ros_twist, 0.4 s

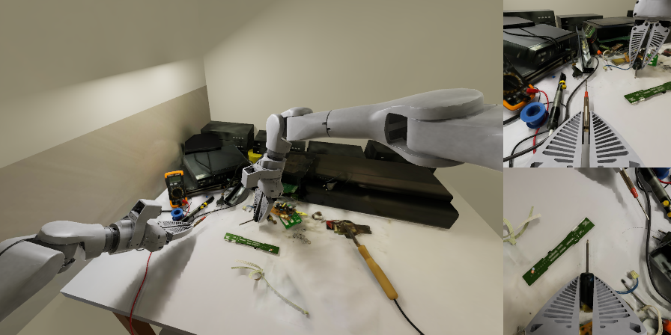R 401 3 44, -10 19 -98, 88 47 0, 21. L 352 244 43, 64 -50 -59, -62 -79 -1, 9. Base. Camera -115 28 586, 84 0 -54, 0 -100 0

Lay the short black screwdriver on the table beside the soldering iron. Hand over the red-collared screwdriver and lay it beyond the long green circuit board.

right_twist: {linear: {x: -0.001, y: -0.023, z: 0.073}, angular: {x: -0.01, y: 0.00, z: -0.03}}
right_gripper: {position: 0.000}
left_twist: {linear: {x: -0.006, y: -0.019, z: 0.064}, angular: {x: 0.00, y: 0.00, z: -0.01}}
left_gripper: {position: 0.000}
cmd_vel: {linear: {x: 0.000, y: 0.000}, angular: {z: 0.000}}
